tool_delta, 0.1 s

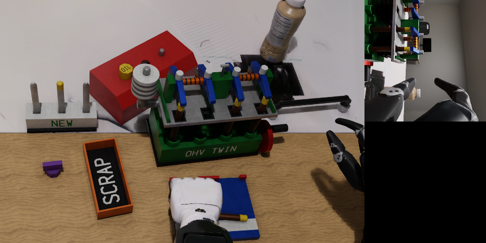R 340 553 447, -63 0 78, 0 -100 0, 26, tips -1 92 171, -1 139 178, -14 100 120, -32 100 119, -50 103 119. L 160 721 364, 27 95 16, -10 -14 99, 30, tips -1 98 165, -5 144 174, 7 102 116, 26 106 115, 44 111 111. Camera 759, 13 78 61, 99 -16 0

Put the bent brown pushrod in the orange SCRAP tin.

R500500500500500500499t500501500i500499500 L502498508501500500499t500500500
